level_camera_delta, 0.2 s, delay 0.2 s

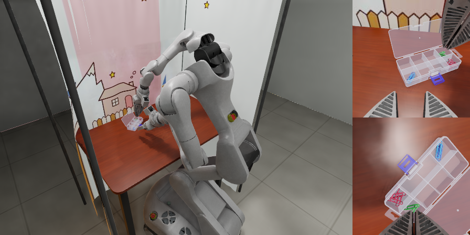R -281 867 1303, -30 95 8, -87 -24 -43, 2. L -231 863 1151, -59 63 50, 65 1 76, 37. Base. Camera 923, 0 56 83, 100 0 0

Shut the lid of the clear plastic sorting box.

R483463486500449512498 L503517568499476497501 B500500500
